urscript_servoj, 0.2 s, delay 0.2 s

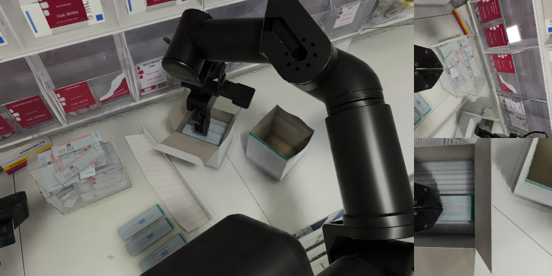R joints 55 -160 -40 -67 73 -68 -24, 518 -250 99, 0 0 -100, -59 81 0, 0. L joints 40 92 83 -139 147 53 44, 380 175 336, 68 -41 -61, -51 -86 0, 0. Camera 41 37 796, 51 -33 -79, -52 -85 1
servoj([0.9638, -2.8009, -0.7005, -1.1698, 1.2696, -1.1939, -0.4116]) # right
rq_move(255) # right
servoj([0.6971, 1.6132, 1.4448, -2.4186, 2.5689, 0.9256, 0.7629]) # left
rq_move(255) # left

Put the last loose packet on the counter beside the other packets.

servoj([0.9697, -2.8008, -0.6920, -1.1609, 1.2927, -1.1872, -0.4337]) # right
